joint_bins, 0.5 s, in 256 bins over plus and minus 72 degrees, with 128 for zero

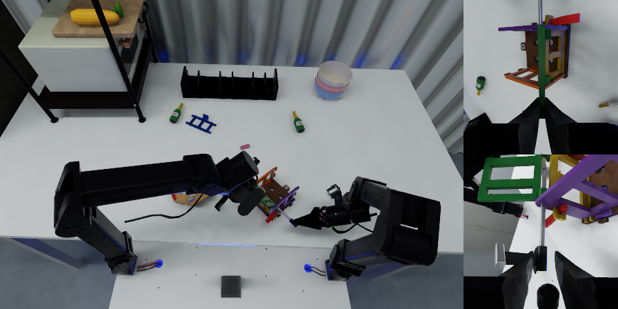R joints -16 82 28 -78 -62 -63, 111 -188 90, -6 94 -35, 34 -31 -89, 24. L joints -66 88 72 -40 -13 74, 188 -38 161, 38 -42 -83, -55 62 -56, 6. Camera -171 4 853, 56 1 -83, 2 -100 1

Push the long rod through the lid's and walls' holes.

128 128 128 128 128 127 72 128 128 128 128 128 128 0
